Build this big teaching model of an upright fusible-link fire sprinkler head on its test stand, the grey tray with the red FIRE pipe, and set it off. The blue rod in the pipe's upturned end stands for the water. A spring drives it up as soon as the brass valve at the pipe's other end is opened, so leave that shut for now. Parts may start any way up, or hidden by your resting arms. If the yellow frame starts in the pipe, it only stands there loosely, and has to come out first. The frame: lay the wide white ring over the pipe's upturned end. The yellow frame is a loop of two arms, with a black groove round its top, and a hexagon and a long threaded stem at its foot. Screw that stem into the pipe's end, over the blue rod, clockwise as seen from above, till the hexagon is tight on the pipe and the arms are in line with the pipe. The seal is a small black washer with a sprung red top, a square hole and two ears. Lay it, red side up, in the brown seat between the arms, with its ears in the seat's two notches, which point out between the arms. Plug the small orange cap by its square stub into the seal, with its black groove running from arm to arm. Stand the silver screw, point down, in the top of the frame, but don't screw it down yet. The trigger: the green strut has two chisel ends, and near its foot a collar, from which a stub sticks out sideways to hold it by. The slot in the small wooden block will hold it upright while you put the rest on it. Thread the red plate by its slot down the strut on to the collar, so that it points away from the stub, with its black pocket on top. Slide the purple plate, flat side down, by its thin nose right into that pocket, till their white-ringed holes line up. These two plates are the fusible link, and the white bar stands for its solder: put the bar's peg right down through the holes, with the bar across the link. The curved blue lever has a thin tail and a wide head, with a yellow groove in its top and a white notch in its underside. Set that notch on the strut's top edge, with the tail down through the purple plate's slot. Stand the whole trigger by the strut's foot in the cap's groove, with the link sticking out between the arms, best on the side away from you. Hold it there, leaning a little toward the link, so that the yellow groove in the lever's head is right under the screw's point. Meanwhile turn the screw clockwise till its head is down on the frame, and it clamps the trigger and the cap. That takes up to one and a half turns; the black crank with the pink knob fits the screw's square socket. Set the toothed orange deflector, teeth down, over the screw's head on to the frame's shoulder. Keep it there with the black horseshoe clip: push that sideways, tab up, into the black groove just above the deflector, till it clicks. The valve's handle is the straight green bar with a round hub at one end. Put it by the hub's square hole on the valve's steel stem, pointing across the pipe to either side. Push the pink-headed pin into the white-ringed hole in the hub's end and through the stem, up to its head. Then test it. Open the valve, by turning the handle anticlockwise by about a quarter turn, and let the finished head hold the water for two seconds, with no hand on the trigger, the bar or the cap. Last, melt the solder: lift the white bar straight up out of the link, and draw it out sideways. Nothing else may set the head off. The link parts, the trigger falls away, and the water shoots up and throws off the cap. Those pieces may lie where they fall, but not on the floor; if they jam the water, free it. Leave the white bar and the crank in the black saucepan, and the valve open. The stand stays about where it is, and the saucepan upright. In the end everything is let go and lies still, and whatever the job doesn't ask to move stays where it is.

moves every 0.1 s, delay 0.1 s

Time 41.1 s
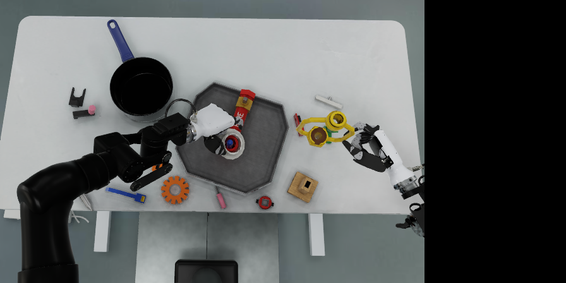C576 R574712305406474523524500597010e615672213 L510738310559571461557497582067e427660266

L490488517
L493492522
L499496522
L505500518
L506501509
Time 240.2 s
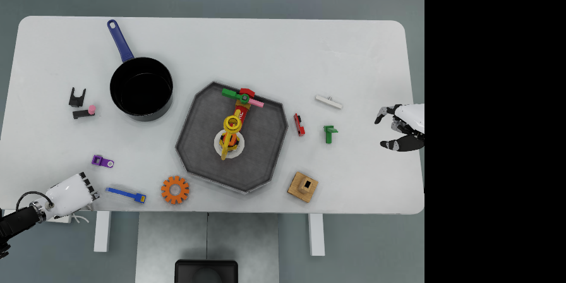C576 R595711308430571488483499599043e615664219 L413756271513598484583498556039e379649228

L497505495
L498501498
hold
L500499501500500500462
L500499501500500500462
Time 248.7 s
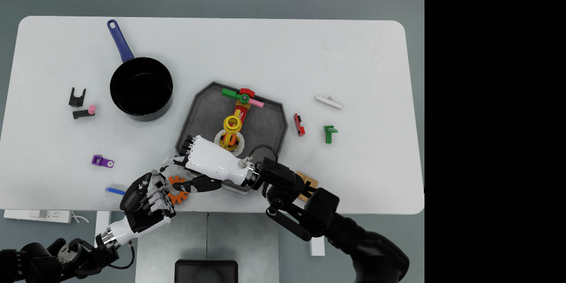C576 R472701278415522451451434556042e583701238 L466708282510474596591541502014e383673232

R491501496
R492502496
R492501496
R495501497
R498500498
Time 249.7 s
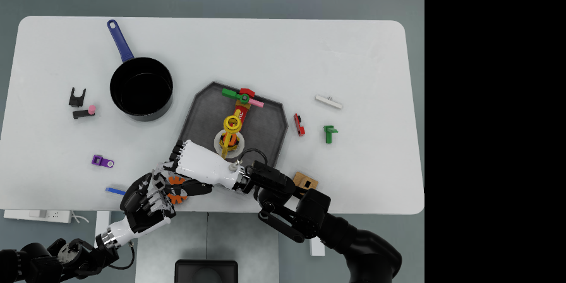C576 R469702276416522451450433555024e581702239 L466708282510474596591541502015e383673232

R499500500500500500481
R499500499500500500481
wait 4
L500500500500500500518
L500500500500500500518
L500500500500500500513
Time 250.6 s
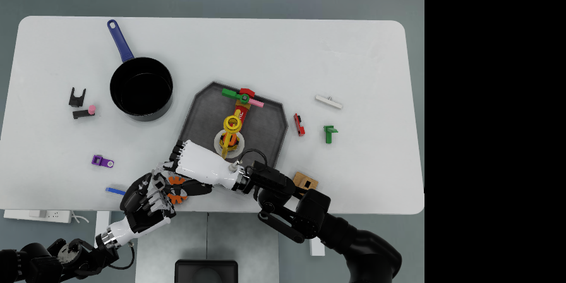C576 R468702276416523451450433555025e581703238 L466708282510474596591541502021e383673232

hold
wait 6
L499502491
L498505482
L496509473
L494510467e492511474
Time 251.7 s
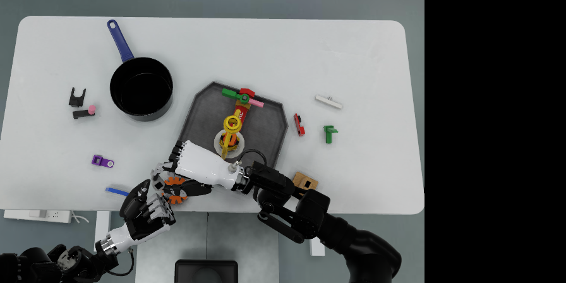C576 R468702276416523451450433555025e581703238 L466709276510473596591542502022e383674230

L496507479e492508477
L494509493497498501500
L498501501
L499499502
L499499502
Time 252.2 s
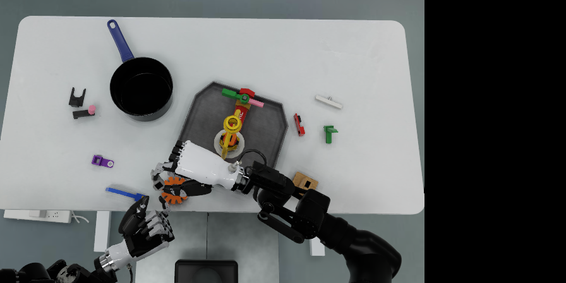C576 R468702276416523451450433555025e581702239 L465711269510474596591541501022e381677224

L499499502
L499499502
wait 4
R507489506496501499490 L502492495506503503500
R515479511493502498490 L504484490512505505500
R524469519491504496490 L504479488517507507500
R529465523488504494490 L504477487521508509500e491490486
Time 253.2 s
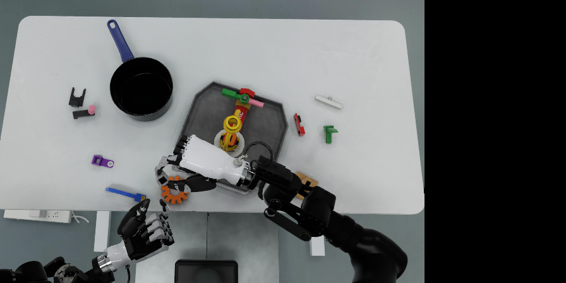C576 R472696279415520451450440562025e583699240 L466707266517464592589546502022e380675223

R534463526487505493490 L503481488522507511500e491490483
R536465528486505492490 L500491485520506512500
R537469530486505492490 L500491488521506512500
R539470532485506492490 L500492489521506513500
R540475533484507492490 L498495491521506513500
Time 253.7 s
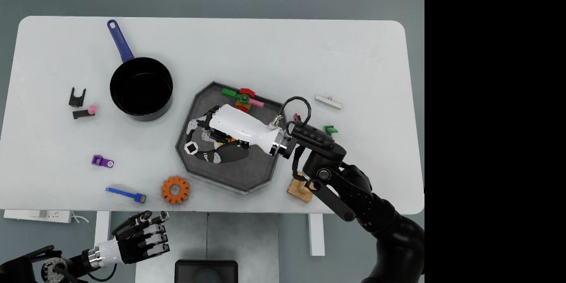C576 R491678294414517452449471581025e592684246 L469698258542436564576563513022e377668218

R540478533485507492490 L497497492521505513500
R536485529486506493490 L496501495521505514500
R531489526488505494490 L495502496521505514500
R522499519492503495490e502476505 L493504499522504515500
R515505514495502497490e503482502 L492506500522504515500
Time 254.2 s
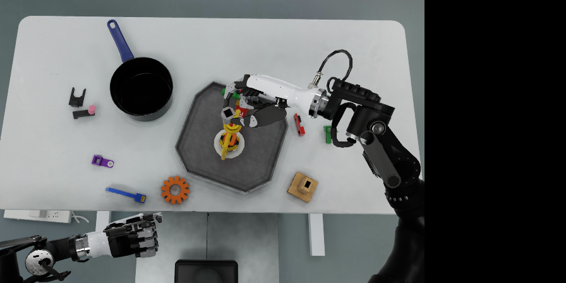C576 R506673307412516455454496589025e594672250 L468698255563431535562572530022e376662216

R508515507497502498490 L490508503521504515500
R503521503 L489509505521503515500
R501516500 L487510508521503515500
R500506500 L485510510521503515500
L483511514521503516500
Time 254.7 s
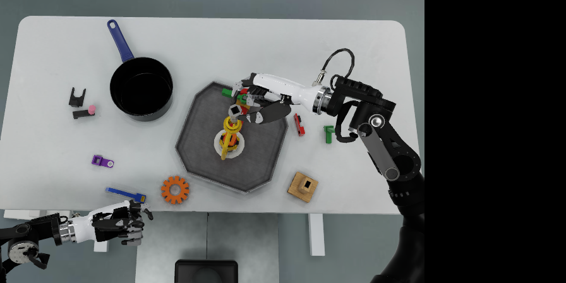C576 R509679310412517457456501590025e595670250 L463702256583444505545571554022e375656214

L482511515520503516500
L480510518521503516500
L478510520521503516500
L476509522520503516500
L475509524520503516500
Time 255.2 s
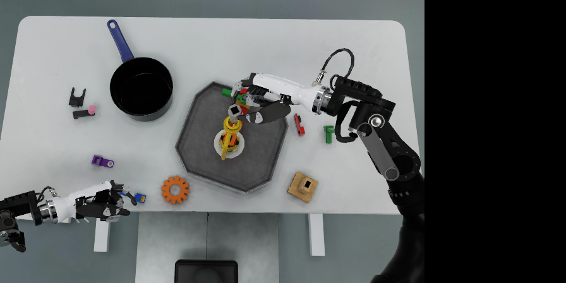C576 R509679310412517457456500590025e595670250 L452708264595474483529558576022e375651212

Re502494499 L473508526520503517500
Re502494499 L471506527520503517500
L469504530520503517500
L468504531519503518500
L466501532519503518500
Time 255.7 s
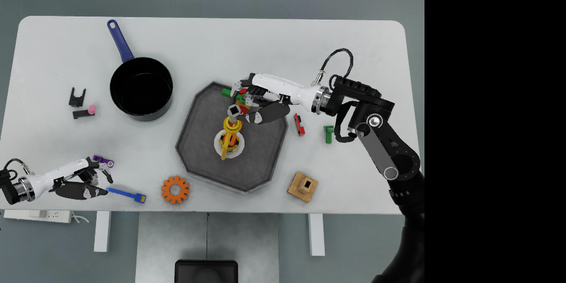C576 R508679310412517456456500590025e595669250 L437713276596514474519537591022e375648212

L464499533519503518500
L462497534518503519500
L461496535517503519500
L462493534516503518500
L463493533515503518500
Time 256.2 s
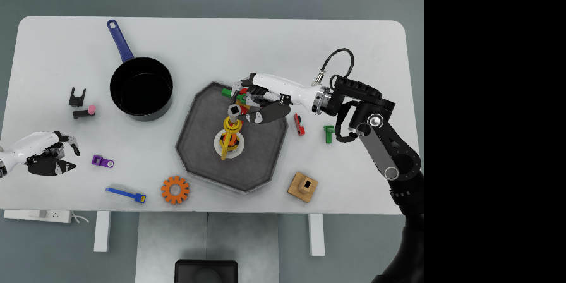C576 R509679310412517457456500590025e595669250 L416713292581554479516514598022e375647213

L469492528512502515500
L475492524509502512500
L481494519507502509500
L485495517506501507500
L493497509504500504500
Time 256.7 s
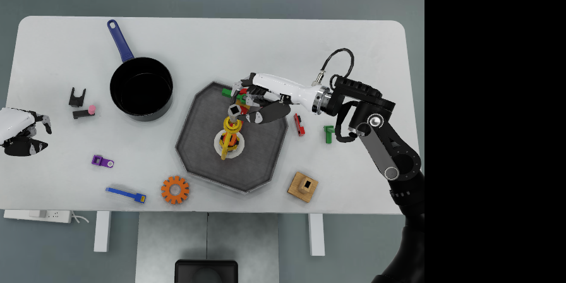C576 R509679310412517457456500590025e595669250 L400710304563577488518501598022e376648215

L500498504
hold
hold
hold
R500503500
R500506500501500501490
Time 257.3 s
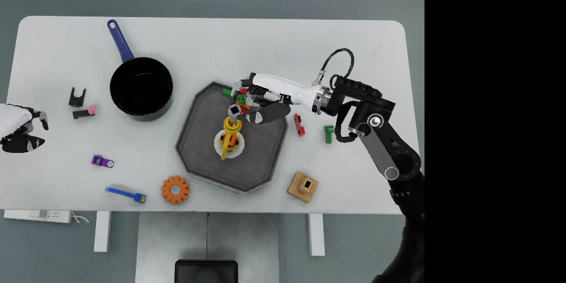C576 R509679310412517457456500590025e596669250 L400710305562577489518500598022e376648216

R501509499
R500509499
R500508500
R500508500
R499509499
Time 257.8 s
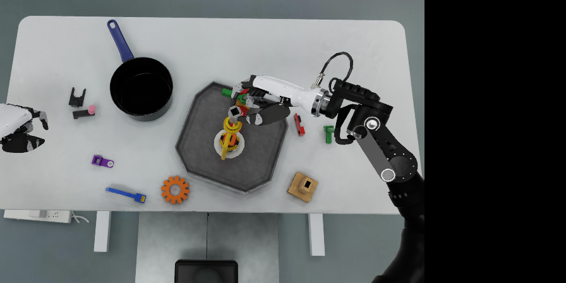C576 R509683310411517457456499590025e596670249 L400710305563577489518500598022e376648216

R499509499
R499508499
R499508499
R499509500
R499509500
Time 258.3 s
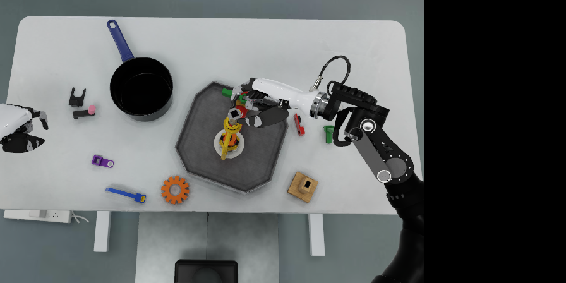C576 R509685310411517457456499590025e596672248 L400710305563577489518500598022e376648216

R499508499
R500509499
R499509499
R499509499
R499509500
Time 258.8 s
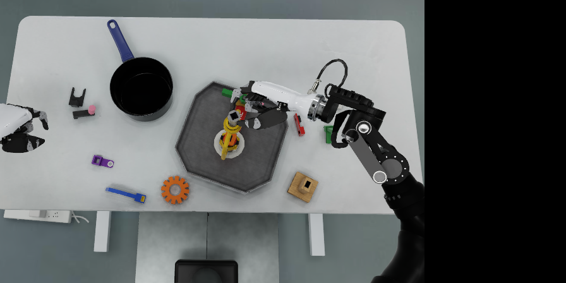C576 R509689310411517457456499590025e596673248 L400710305563577489518500598022e376648216

R500508500
R500509500
R500500500500500500490
hold
R501500499
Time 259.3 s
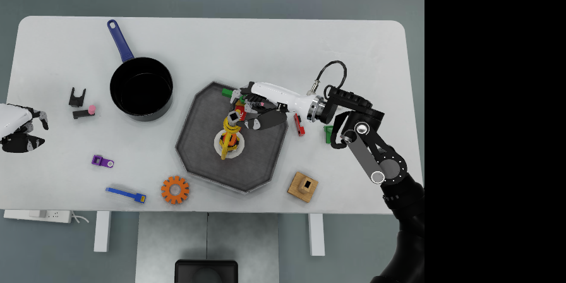C576 R509690310411516457456498590025e596674248 L400710305563577489518500598022e376648216

hold
hold
hold
R500500499500500500516
R500500499500500500516
R500501500500500500514
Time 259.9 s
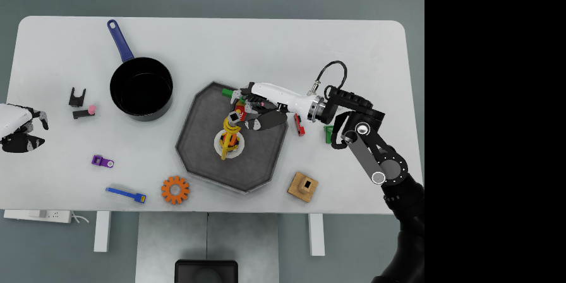C576 R509690309411516457456498590029e596674248 L400710305563577489518500598022e376648216

R501501500500500500505
hold
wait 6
R500491499
R500481499
R505480500502501498500
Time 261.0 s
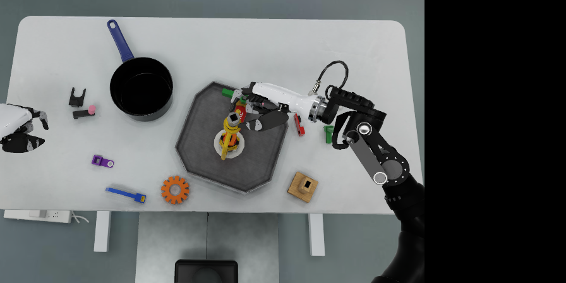C576 R509688309411516457456499590031e597673247 L400710305563577489518499598022e376648216

R510486500504502496500
R525507502507506491496
R537524504510509486500
R546537503510511483500
R548539502511511482500
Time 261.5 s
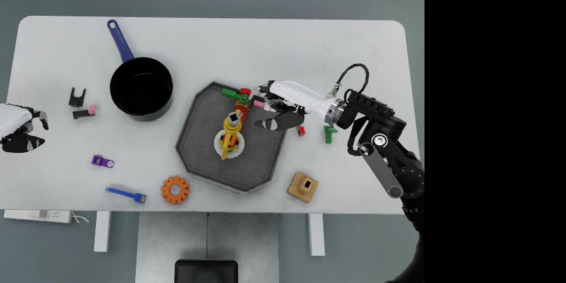C576 R523692312412538471466492594031e604670240 L400710305563577489518499598022e376648216

R550541502511512482500
R549540502510512482500
R549541501510512482500
R548541501511512482500
R548542500510512482500
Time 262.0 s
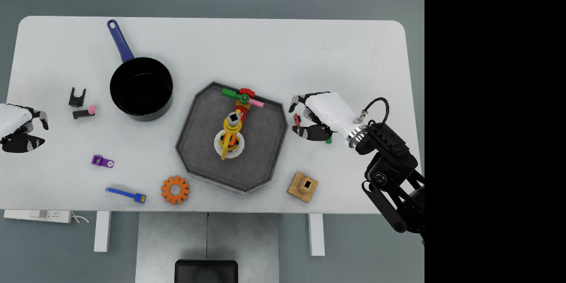C576 R549712316427568502482477596031e611669227 L400710305563577489518499598023e376648216

R547542500510511482500
R545540500510511483500
R542539500509511485500
R534534500507509488500e498509499
R527529500505507490500e497509501
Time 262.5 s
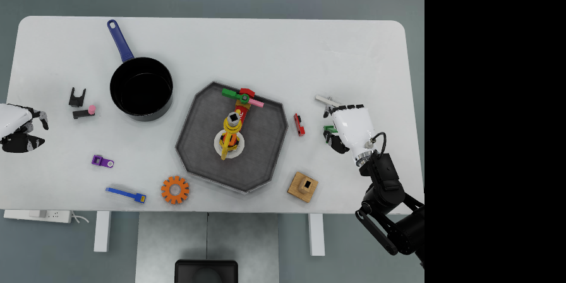C576 R572731318453583529492463592031e613672221 L400710305563577489518499598023e376648216

R521519502505505492500
R516516501504504494500
R507511499502503497500
R500504499
R498500500
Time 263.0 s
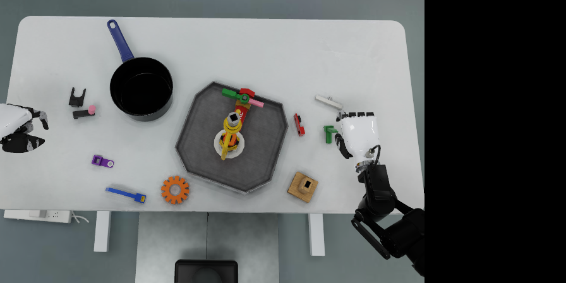C576 R579737319463585537494458590031e612675222 L400710305563577489518499598023e376648216

hold
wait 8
R500509500
R500517499
R500521498
R500518498
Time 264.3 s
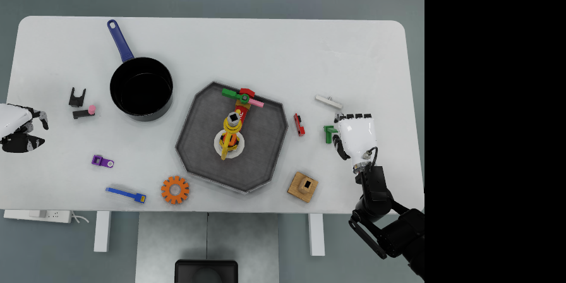C576 R579741318462585538494457590031e611677222 L400710305563577489518499598023e376648216

R500513499
R500510499
R500505500
R500502500
hold
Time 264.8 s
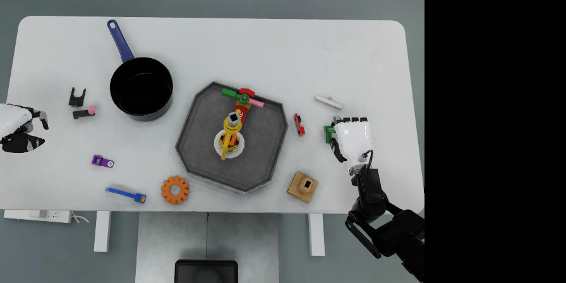C576 R579746318462585537494457590031e610681222 L400710305563577489518499598023e376648216

hold
R500500500500500499471
R500500500500500499471
hold
hold
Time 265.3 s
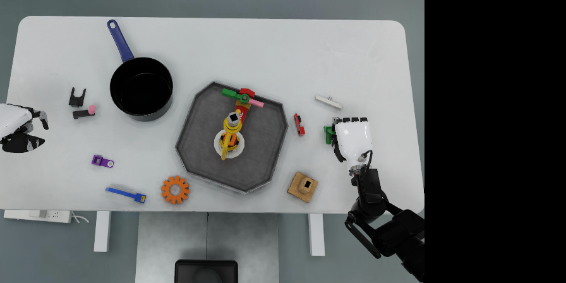C576 R579746318463585538494457590007e610680222 L400710305563577489518499598023e376648216

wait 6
R500490500
R500480500
R502474502
R502474501
R502484501
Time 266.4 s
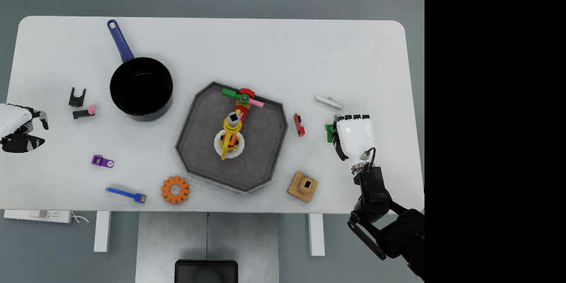C576 R578738318463585537493458590007e611676222 L400710305563577489518499598023e376648216

R503493501
R502499500
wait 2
R496496492497494498498
R491493484495487497498
R489488476493481495498
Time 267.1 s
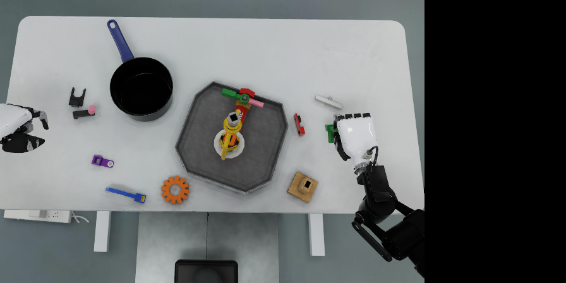C576 R576735315461587531484461591007e613671220 L400710305563577489518499598023e376648216

R488486471491478494498
R488483470490478493498
R488483470490478493498
R486482471491477493498
R487482472492477494498
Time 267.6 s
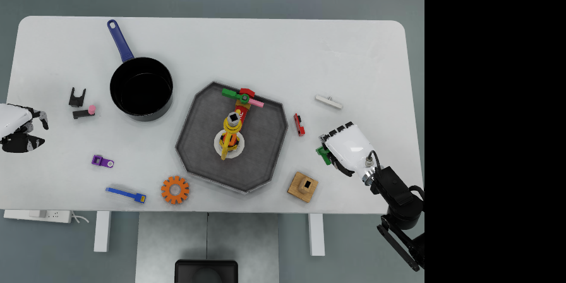C576 R568729298466594497443482580007e616658215 L400710305563577489518499598023e376648216

R486482473492477494498
R486483473491477494498
R486484477493480495498
R489486482495483495498
R491493486496487497498
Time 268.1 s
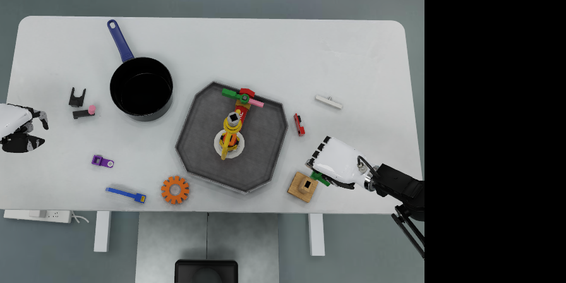C576 R561722283482594472416500554007e616653215 L400710305563577489518499598023e376648216

R493499491497491498498
R496513495498496499498
R498523499
R500518499
R499507499
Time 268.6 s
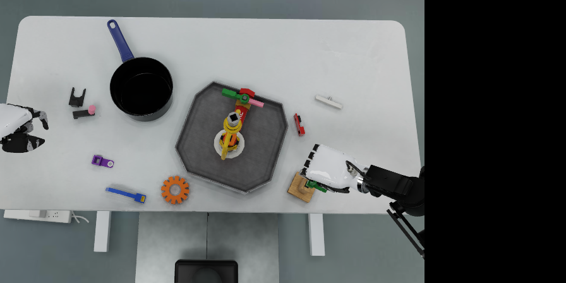C576 R559726281486594469412503547007e616654217 L400710305563577489518499598023e376648216

hold
hold
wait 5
R501502500501500499498
R500505500502501499498
R499507499
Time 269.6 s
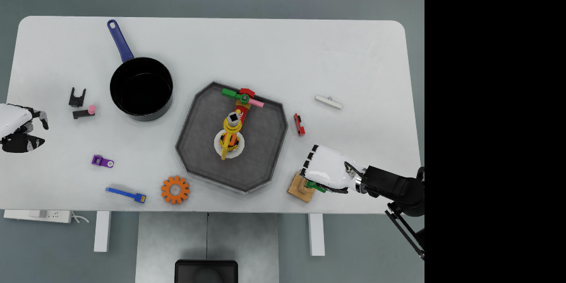C576 R559728282486595471412502548007e616655217 L400710305563577489518499598023e376648216

R500507498
R500507499
R500508499
R500507499
R500500500
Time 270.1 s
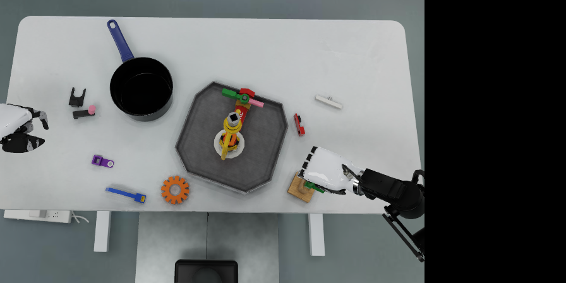C576 R559731281486595471412502548007e616656218 L400710305563577489518499598023e376648216

R500500500
hold
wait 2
R500502500
R500505500
R500506500
